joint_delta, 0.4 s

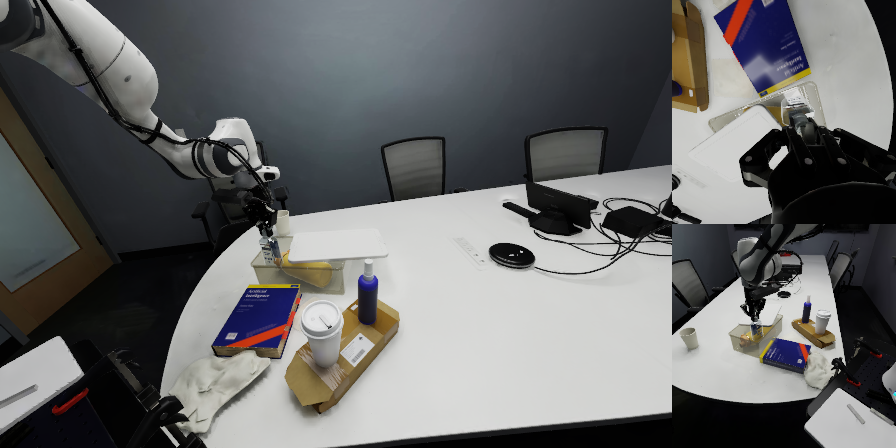R joints 9 36 2 -102 -5 140 14, 654 129 220, 3 -1 -100, 0 100 -1, 30. Camera 205 -480 590, 72 52 -46, 54 -84 -11

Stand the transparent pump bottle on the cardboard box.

R473377503433527431472470
